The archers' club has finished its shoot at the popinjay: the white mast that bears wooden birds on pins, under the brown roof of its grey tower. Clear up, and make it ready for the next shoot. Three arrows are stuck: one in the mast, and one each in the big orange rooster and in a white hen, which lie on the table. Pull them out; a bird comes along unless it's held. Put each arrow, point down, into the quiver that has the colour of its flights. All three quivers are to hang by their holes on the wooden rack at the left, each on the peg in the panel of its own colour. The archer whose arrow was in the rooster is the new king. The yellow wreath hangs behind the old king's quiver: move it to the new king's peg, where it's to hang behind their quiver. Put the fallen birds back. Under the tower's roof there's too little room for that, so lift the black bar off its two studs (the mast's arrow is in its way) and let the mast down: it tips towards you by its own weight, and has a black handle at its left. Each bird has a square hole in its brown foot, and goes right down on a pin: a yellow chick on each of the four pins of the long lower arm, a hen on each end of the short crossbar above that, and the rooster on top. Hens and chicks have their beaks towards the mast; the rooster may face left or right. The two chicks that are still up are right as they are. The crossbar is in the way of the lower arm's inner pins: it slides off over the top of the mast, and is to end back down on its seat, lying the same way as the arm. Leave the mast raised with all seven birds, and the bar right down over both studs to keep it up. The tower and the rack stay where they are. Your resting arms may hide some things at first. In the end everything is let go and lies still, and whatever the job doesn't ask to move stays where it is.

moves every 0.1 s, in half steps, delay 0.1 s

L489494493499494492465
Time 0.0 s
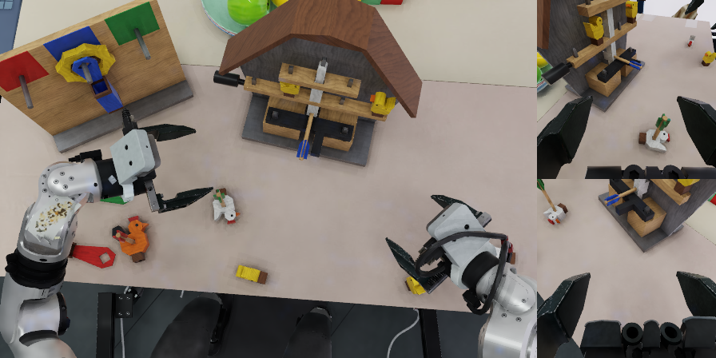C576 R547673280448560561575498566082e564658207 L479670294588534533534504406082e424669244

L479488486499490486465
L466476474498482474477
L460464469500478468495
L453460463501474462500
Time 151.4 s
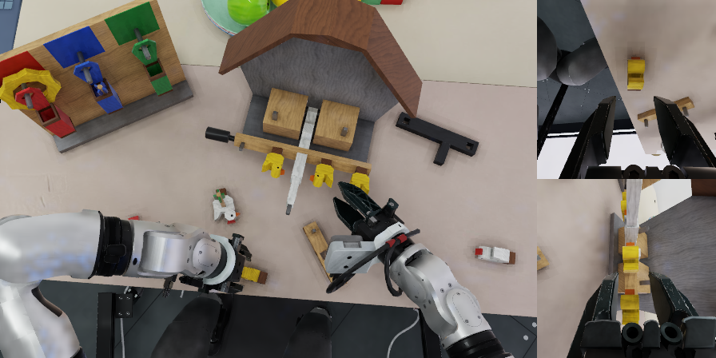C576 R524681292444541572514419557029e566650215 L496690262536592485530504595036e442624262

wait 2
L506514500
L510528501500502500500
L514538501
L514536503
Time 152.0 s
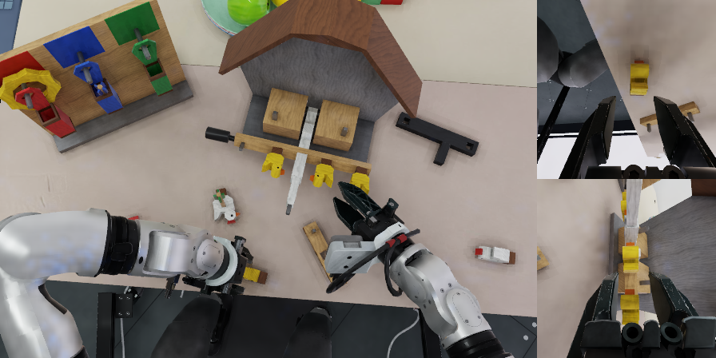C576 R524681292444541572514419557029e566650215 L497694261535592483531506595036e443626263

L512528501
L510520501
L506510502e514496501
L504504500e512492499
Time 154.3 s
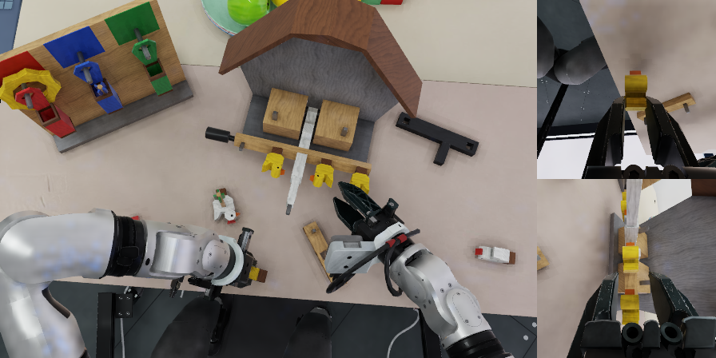C576 R524681292444541572514419557028e566650215 L499690262535592486531503595018e445621262

hold
L502472502494496496490
L500446506490490497490
L499424514483482493490
L499418514477476492490
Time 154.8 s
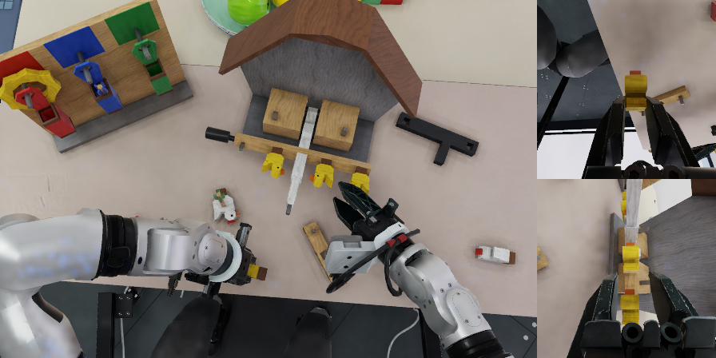C576 R524681292444541572514419557028e566650215 L499682263538591483526507596018e442618260

L499436518473470488490
L499456518471468488490
L498478520469466488490
L498486522469466488490
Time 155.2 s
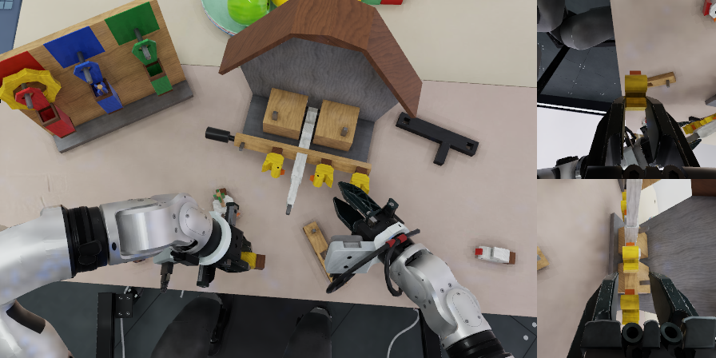C576 R524681292444541572514419557028e566650215 L498673267547585477510522597018e438616257

L496492524469466488490
L496492524469466488490
L496492526471464488490
L496492524471464488490
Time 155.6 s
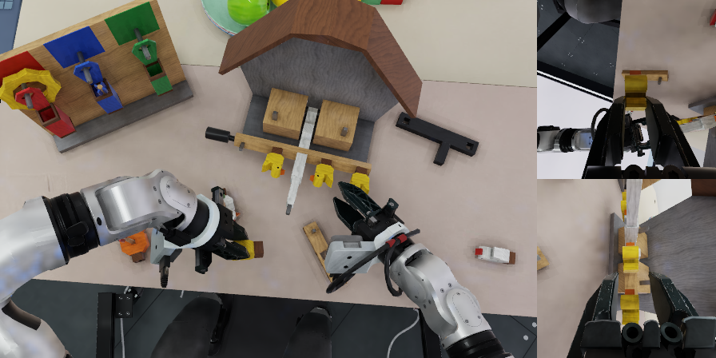C576 R524681292444541572514419557028e566650215 L497672271558577473492539592018e436618258

L496492524469466488490
L498492524469466488490
L498492526469466488490
L496492526469464488490
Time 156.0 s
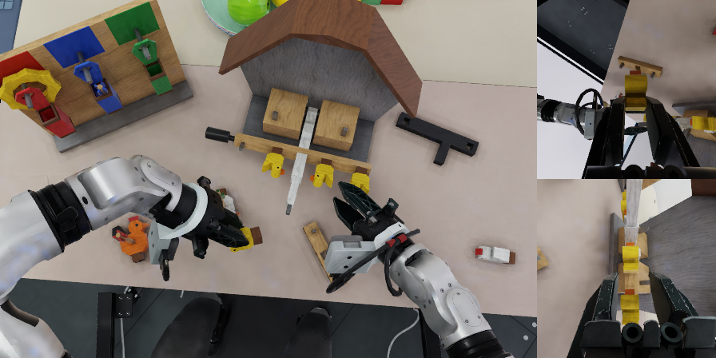C576 R524681292444541572514419557028e566650215 L495672276568568473478555581018e434621258

L496492526469464488490
L496490526469464488490
L496490526469466488490
L496492526471466488490
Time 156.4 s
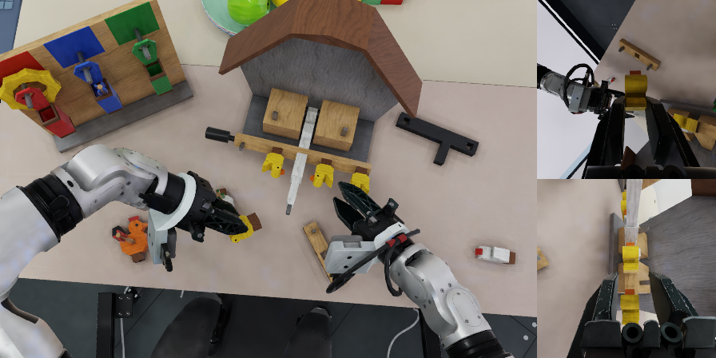C576 R524681292444541572514419557028e566650215 L494671280578558476467570564018e433623258

L496492526471464488490
L496490526471464488490
L496490526469464486490
L496490526469466486490
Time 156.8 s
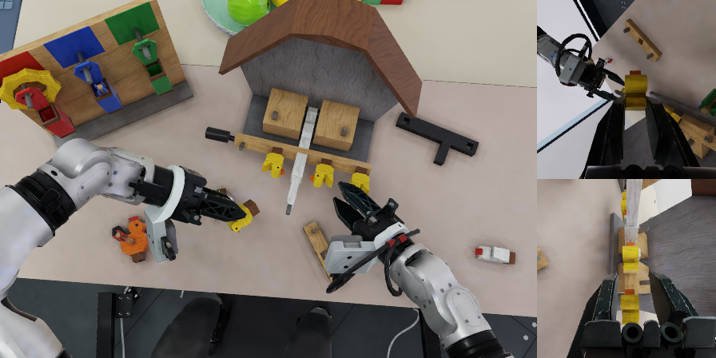C576 R524681292444541572514419557028e566650215 L492671284586549483462581544018e431625258

L496492528469464488490
L496490528469464488490
L496490526469464488490
L496490526469466486490
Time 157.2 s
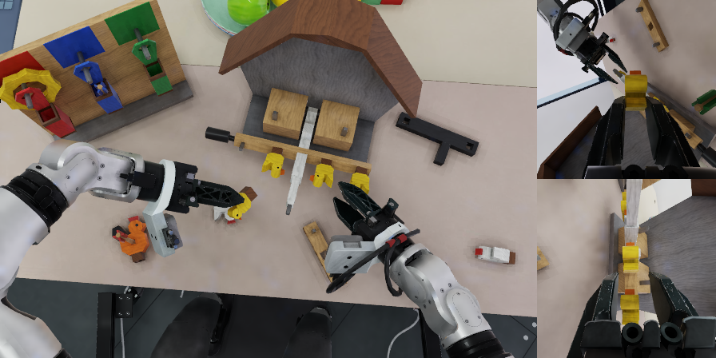C576 R524681292444541572514419557028e566650215 L491670288591541494461590520018e430626258

L496492526469466486490
L494492529469464486490
L494492529469464488490e483512493
L496492528469464488490
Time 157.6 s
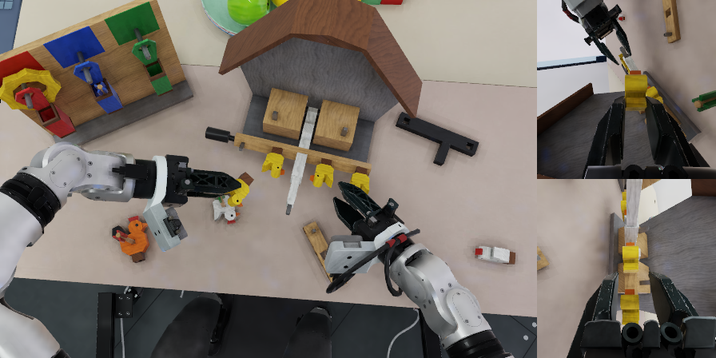C576 R524681292444541572514419557028e566650215 L489670292593535506465594496018e428627257

L498488526471466486490
L500484526471466484490
L496498526469466486490
L496508526469464486490
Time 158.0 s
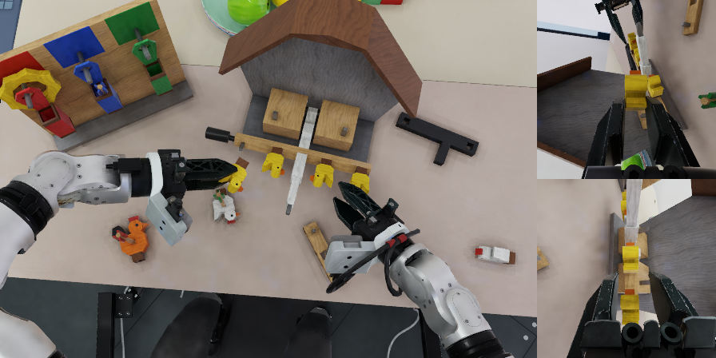C576 R524681292444541572514419557028e566650215 L488669295593530519475593474018e426629256

L496530526471466488490
L496546522473470490490
L497536516483480493490
L499530512490488495490
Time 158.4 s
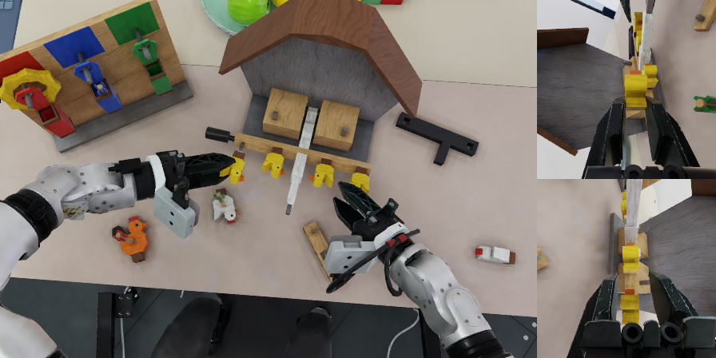C576 R524681292444541572514419557028e566650215 L487676298591529530486589457018e426632257

L499528508494492496490
L499532508494492498490
L499524508496492498490
L501518508
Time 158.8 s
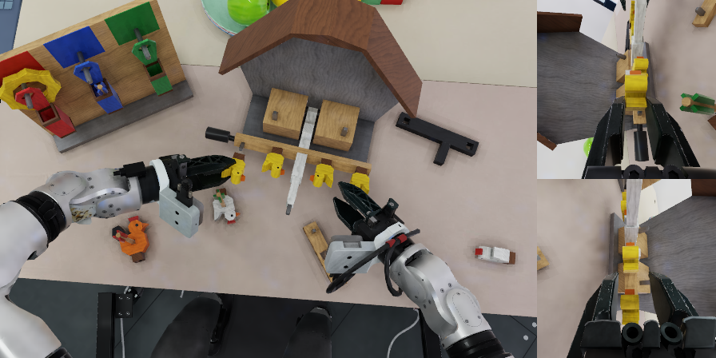C576 R524681292444541572514419557028e566650215 L487681299590529533488588453018e427634258

L501514510
L501512512
L501512514
L503508514
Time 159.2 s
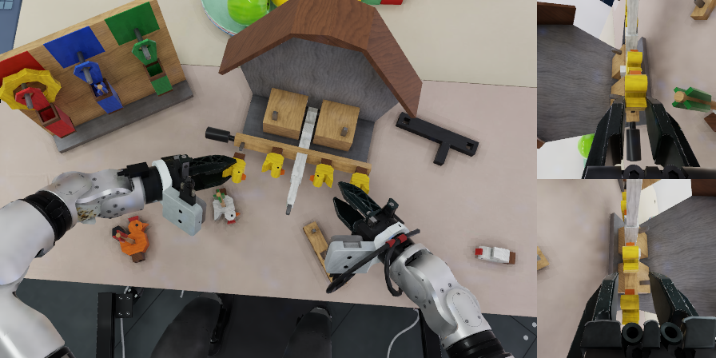C576 R524681292444541572514419557028e566650215 L487684300589530533488587452018e428636259

L503506514500498496490
L503500510
L502496506
L502494504
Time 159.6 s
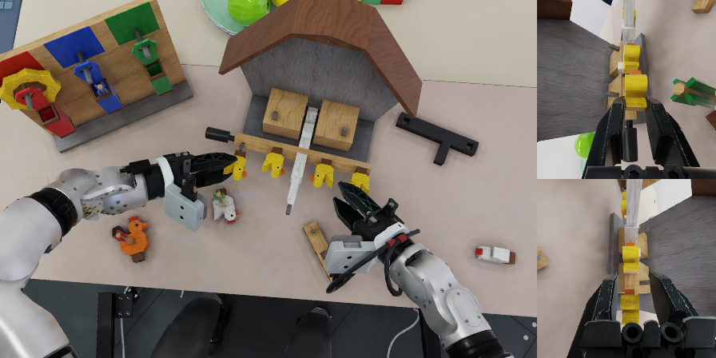C576 R524681292444541572514419557028e566650215 L487685301589530534489587452018e429638260

L502496502
L502496502
L502496502
L502496502
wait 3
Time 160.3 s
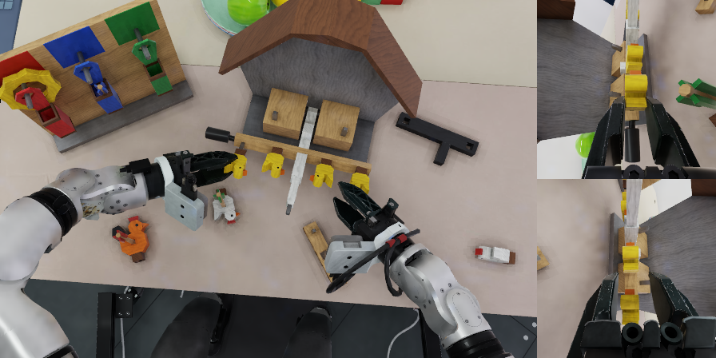C576 R524681292444541572514419557028e566650215 L487685301590529534490587452018e429638260

hold
L498500502
L496500502
L496502504
L496504504500502500490
L498504506
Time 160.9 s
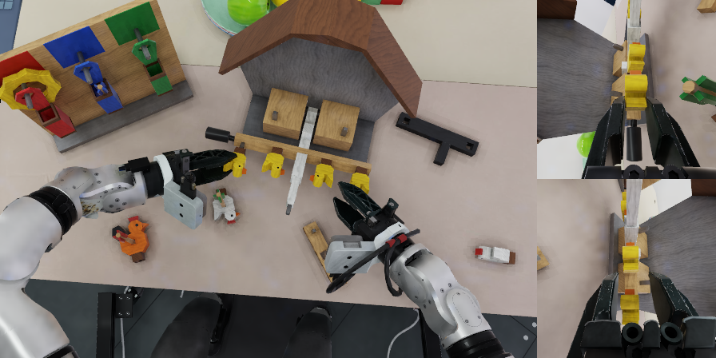C576 R524681292444541572514419557028e566650215 L487685302590528534491587452018e430638260

L498504506
L500506506
L500506506
L500506506
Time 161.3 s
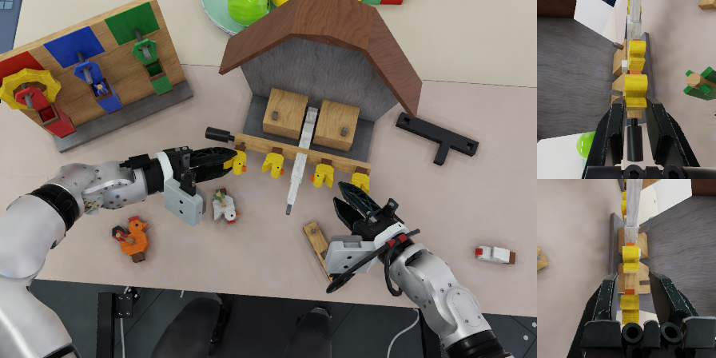C576 R524681292444541572514419557028e566650215 L487685303590528533490588453018e431640261

L498506506
L500506506
L501506508
L500504506
